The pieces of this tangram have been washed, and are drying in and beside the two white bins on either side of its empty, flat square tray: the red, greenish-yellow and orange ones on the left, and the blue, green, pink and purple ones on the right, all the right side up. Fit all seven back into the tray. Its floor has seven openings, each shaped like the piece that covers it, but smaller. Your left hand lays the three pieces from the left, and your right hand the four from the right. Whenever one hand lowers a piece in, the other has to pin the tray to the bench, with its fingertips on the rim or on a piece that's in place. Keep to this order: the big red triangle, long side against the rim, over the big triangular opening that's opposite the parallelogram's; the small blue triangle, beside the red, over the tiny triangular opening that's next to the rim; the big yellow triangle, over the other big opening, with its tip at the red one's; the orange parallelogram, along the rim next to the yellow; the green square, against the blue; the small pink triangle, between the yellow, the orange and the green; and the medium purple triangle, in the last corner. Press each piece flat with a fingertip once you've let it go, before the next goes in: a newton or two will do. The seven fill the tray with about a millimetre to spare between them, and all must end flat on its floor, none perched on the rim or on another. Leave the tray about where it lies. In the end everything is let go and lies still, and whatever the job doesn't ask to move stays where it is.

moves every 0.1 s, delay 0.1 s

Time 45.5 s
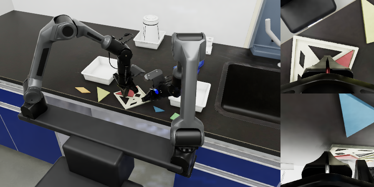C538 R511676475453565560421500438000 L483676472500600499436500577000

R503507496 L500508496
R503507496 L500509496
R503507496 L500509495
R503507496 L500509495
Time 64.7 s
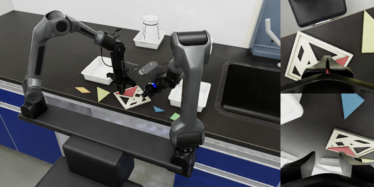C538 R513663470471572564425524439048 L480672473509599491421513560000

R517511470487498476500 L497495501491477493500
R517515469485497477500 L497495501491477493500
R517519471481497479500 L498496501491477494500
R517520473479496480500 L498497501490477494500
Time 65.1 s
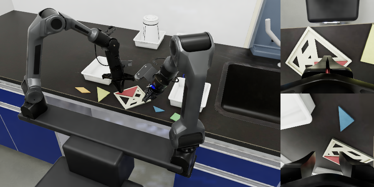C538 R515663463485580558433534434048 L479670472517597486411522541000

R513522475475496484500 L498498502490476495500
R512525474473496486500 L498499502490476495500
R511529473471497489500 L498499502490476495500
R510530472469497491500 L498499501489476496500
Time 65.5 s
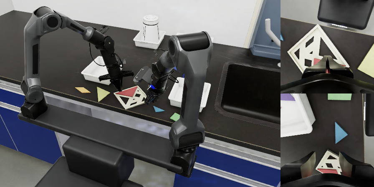C538 R518665458496591542441532426048 L479668472526595482406529516000

R510529472469498494500 L497501501489476496500
R510527472470498497500 L497502501489476497500
R511524473473499498500 L497503502489476497500
R510520474476500499500 L497504502488476498500
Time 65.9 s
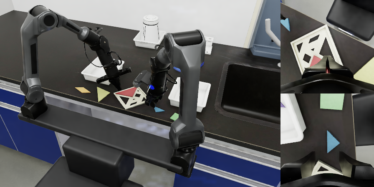C538 R519672455499598518445514418048 L478667472536591479407533487000

R508515475481500499500 L497505501488475498500
R507512476485500498500 L496506501488475498500
R507510477488500498500 L496507501487475499500
R507509478488500498500 L496507501487476499500
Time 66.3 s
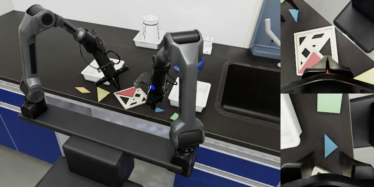C538 R519674454498600509445507417048 L477667472543588479414533461000

R507509478488500498500 L496508501487476500500
R507509478488500498500 L495509501487476500500
R506507480490500498500 L495510501486476501500
R505504485493500498500 L495511500486476501500
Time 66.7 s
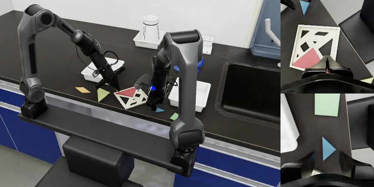C538 R520675452499600505445503417048 L477668472548585480426527438000

R503503490495500499500 L496511500486476501500
R502502493497500499500 L495512500485476502500
R501502496 L495513500485477502500
R501501498 L495515500485479502500
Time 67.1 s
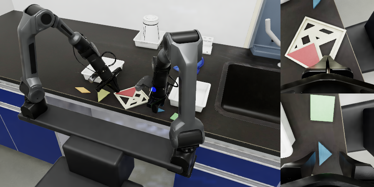C538 R520676450500600501445500417048 L476670472552583483443519420000

R500501498 L496514499488485502500
R500501498 L496514498490488502500
R500501498 L496514498490489502500
L496512497491492502500
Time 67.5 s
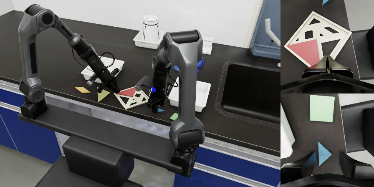C538 R521676450500600500445500417048 L476671473555582484456512411000

L496511496493494502500
L496509496494497502500
L496509495495498502500
L497509495495498501500
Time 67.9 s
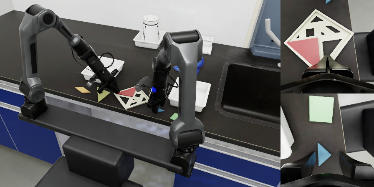C538 R521676449500600500445500417048 L476672474555582485460510409000

L496509495495498501500
L497507496496499501500
L498504496
L500501497
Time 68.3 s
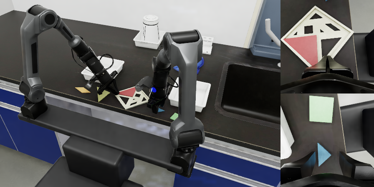C538 R521676449500600500445500417048 L475674473554582484463506407000

L500500497
L500499498
hold
hold
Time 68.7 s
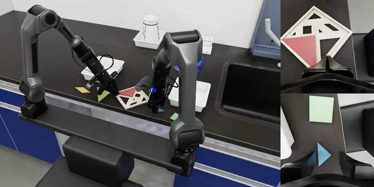C538 R521676449500600500445500417048 L475674473554582482462505408000

hold
R500501503
R499503506
R499502506
R499501507
R498501508
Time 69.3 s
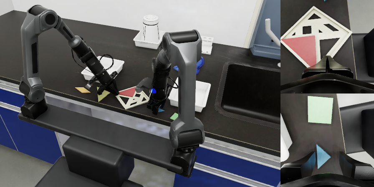C538 R521678449500600498444499417048 L475674473554582482462505408000

R498501508
R498501508
R499500508
R499500508
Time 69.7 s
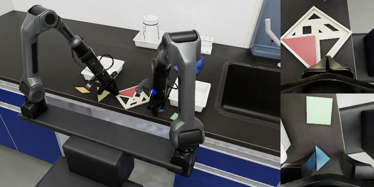C538 R521679448500600497444498417048 L475674473554582482462505408000

R498501508
R498502507
R499502507
R499501507
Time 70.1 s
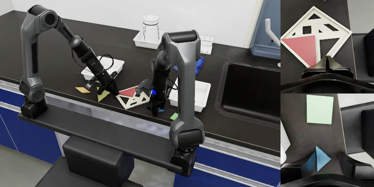C538 R521680449500600497444498417048 L475674473554582482462505408000

R499501506
R499502506
R498502506
R498502506
R499502506
R499502506
R499502506
R499502506
R499502506
R499502505
R499502505502499501495
R499502505502499501495
R499502505501499501493
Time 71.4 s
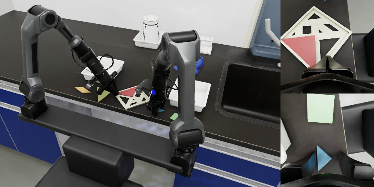C538 R521680449500600498444499417047 L475674473554582482462505408000

R499502503501500500493
R499501503501500500493
R499501502500500500493
R499501501500500501493
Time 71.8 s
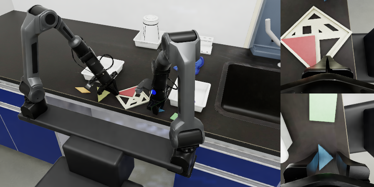C538 R521680450500600500445500417036 L475674473554582482462505408000

R499501500500500500493
R499501500500500500493
R500501499499500500493
R500501499499500500493
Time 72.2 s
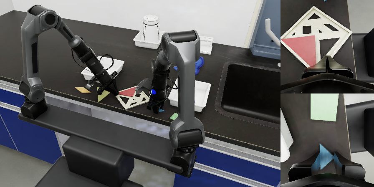C538 R521680451500600500445500416027 L475674473554582482462505408000

R500501499499500500495
R499501499499500500495
R499501499500500500507
hold
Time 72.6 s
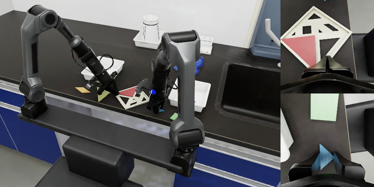C538 R521680451500600500445500416027 L475674473554582482462505408000

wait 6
R499497503500501501500 L501502501
R499492507502501501500 L501503503
R498487506 L502504504
R498481506 L503504505
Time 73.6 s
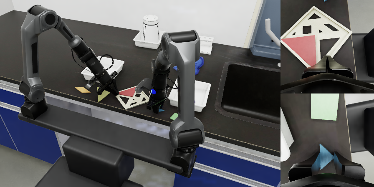C538 R520680451500600500445500417027 L475674473554582482462505408000

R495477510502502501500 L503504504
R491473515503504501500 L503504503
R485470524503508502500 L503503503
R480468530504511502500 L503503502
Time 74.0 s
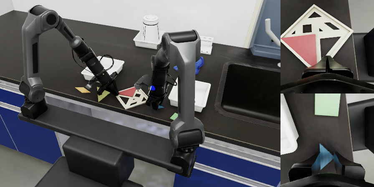C538 R519676454500600501443500418027 L475675473554582482462505408000

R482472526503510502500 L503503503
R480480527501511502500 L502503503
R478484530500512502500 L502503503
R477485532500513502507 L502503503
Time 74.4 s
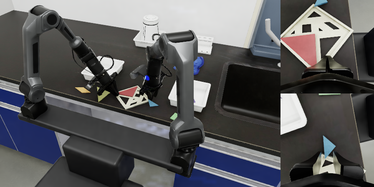C538 R514670464499600503435501424024 L475676473554582482462505408000

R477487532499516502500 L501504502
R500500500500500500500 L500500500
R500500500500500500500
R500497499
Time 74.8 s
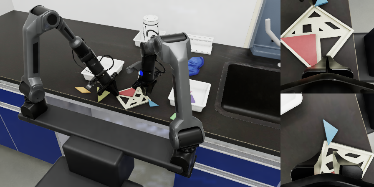C538 R509672469499600499428499431022 L475676473554582482461505408000

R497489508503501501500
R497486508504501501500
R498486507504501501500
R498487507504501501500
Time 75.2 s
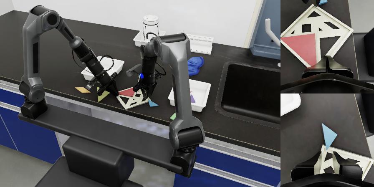C538 R509673468500600498429498430022 L475676473554582482461505408000

R498487507504501501500
R498488506504501501500
R499490504503501501500
R499493503
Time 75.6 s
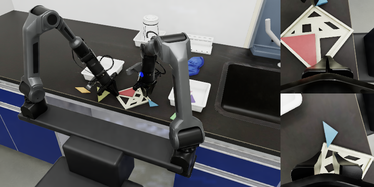C538 R509672470499600500428499430022 L475676473554582482462505408000

R500496501
hold
hold
hold
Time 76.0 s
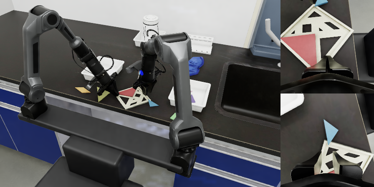C538 R509670470498600501428500431022 L475676473554582482462505408000

hold
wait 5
R503504494499497500524
R506507488499494500524
R510511482499492499513
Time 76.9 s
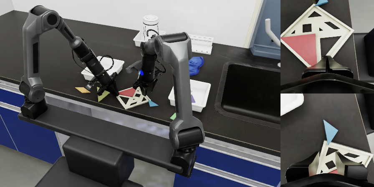C538 R509670470498600501428500431033 L475676473554582482462505408000

R511512483499492499500
R510511486500493499500
R509509489500493499500
R507507492500495500500
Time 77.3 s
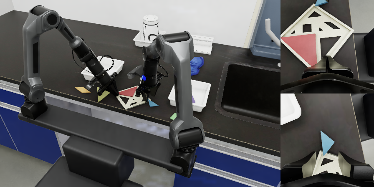C538 R511673464499600499434499425046 L475676473554582482462505408000

R507507493500496500500
R507508493500496499500
R507508492499496499500
R507508492499496499500
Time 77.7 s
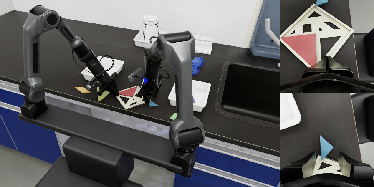C538 R513674461499600500438499422046 L475676473554582482462505408000

R507508493499496499500
R506507495499497499500
R505506497
R504505498
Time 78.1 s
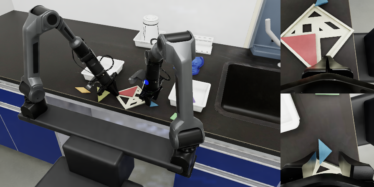C538 R513675460499600499440499420046 L475676473554582482462505408000

R504505498
R504505498
R503504498
R502503498
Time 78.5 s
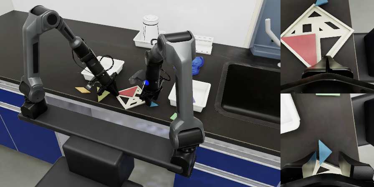C538 R514675460499600499440499420046 L475676473554582482462505408000

R502503499
R501502499
R501502499
R500502499
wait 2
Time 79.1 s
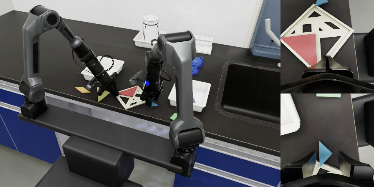C538 R514676459500600499441499419046 L475676473554582482462505408000

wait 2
R500502500
R500504500
R500506500
R500507500
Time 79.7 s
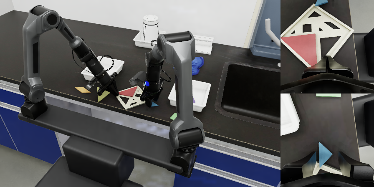C538 R514677459500600499441499419046 L475676473554582482462505408000

R500506501
R500505501
R500504500
R500503500
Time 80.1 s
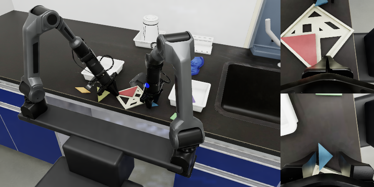C538 R514679459500600499441499419046 L475676473554582482462505408000

R500502499
R499502498
R497501496
R496500494
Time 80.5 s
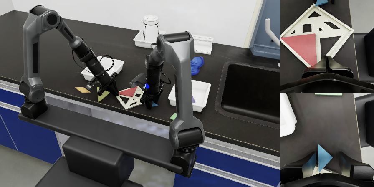C538 R515680459500600499441499419046 L475676473554582482462505408000

R495500492
R494499491
R493499489
R493499489
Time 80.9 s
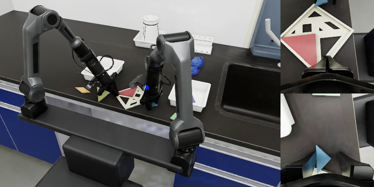C538 R514680458500600500441500419046 L475676473554582482462505408000

R493499489
R493499489
R493500489
R493500489
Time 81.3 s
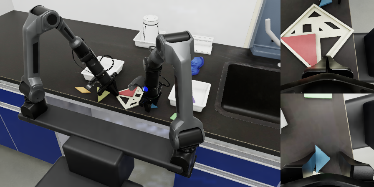C538 R513680455500600499441499419046 L475676473554582482462505408000

R494500492
R495500494
R497501496
R497502496
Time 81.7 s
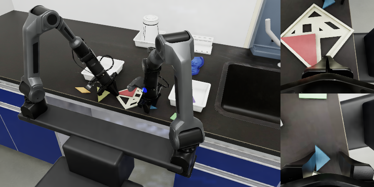C538 R512680453500600499441500419046 L475676473554582482462505408000

R497501497
R497501497
R497501496
R497501496
R498501497
R498501497
R499501498
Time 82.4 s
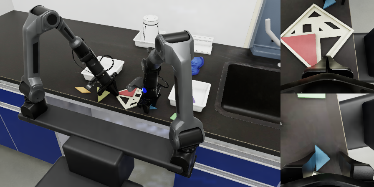C538 R511680453500600500441500419046 L475676473554582482462505408000

R499501498
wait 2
R500501499500500501495
R500501499500500501495
R500501499500500500493
R501501499500500500493
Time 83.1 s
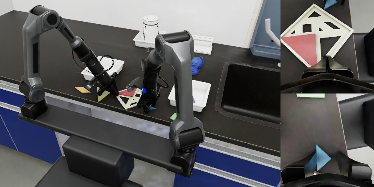C538 R511680453500600500441500419041 L475676473554582482462505408000

R501501499499500500493
R501501499499500500493
R500501499500500500493
R500501500500500500493
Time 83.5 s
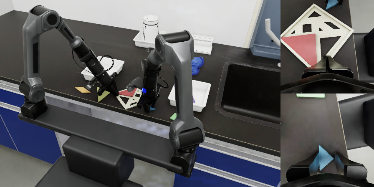C538 R511680453500600500441500419032 L475676473554582482462505408000

R500501500500501500493
R500501500499500500493
R500501500500500500495
R500501500500500500495
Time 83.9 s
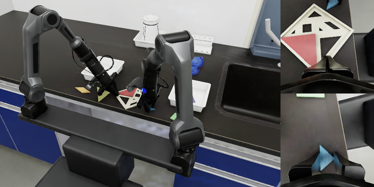C538 R511680453500600500441500419027 L475676473554582482462505408000

R500501500500500500507
hold
hold
hold
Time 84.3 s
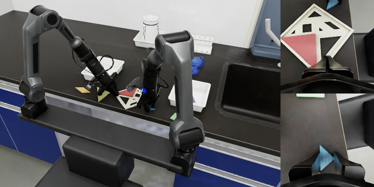C538 R511680453500600500441500419027 L475676473554582482462505408000

R499496503501500501500 L502498501
R498492506502500501500 L503495503499501500500
R498487506 L503497503
R498481506 L503499502
R495475513503502501500 L502501501
R492471523504504501500 L501502501
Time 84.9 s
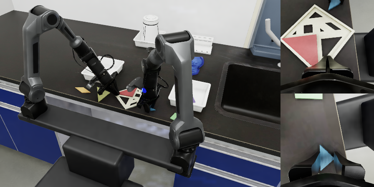C538 R511679452500600499441499419027 L475675474554582482461505408000

R488468535504510502500 L501502501
R487467541504515502500 L501503500
R490474532503513502500 L501503501
R489481533501515502500 L501503501
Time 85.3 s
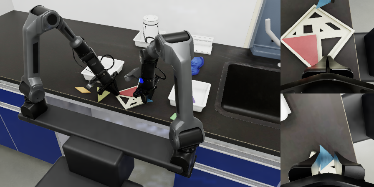C538 R508672461499600501433500426027 L475675474554582482461505408000

R488484536500517502500 L500504501
R490485533500515502500 L500504501
R491487531501514502500 L500503501
R493488529501513501500 L500502502
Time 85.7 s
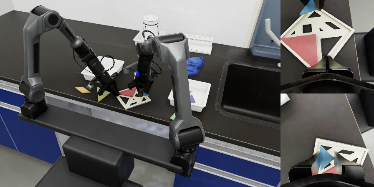C538 R504671469498600498423497437027 L475676474554582481461505408000

R493489529502512501500 L499502502
R495487526502511501500 L499502501
R497486521503508501500 L499502501
R497486518503506501500 L499502501
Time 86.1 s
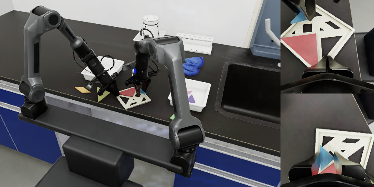C538 R502673476498600496416496446027 L475676474554582481461505408000

R498486517503505501500 L499502501
R498487516503505501500 L499502501
R498487516503505501500 L499503500
R498486516503504501500 L499503500
